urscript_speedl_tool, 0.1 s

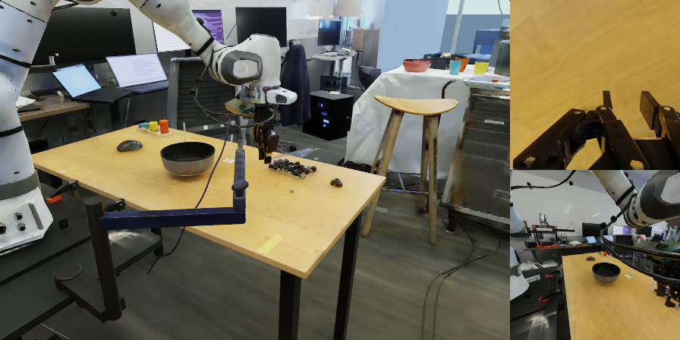R 30 396 1034, 1 100 -3, -39 3 92, 32. Camera 501, 0 39 92, 100 0 0

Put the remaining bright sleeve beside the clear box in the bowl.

speedl(in_tool([-0.088, -0.086, 0.027, 0.01, 0.02, -0.02]), a=5)
rq_move(157)
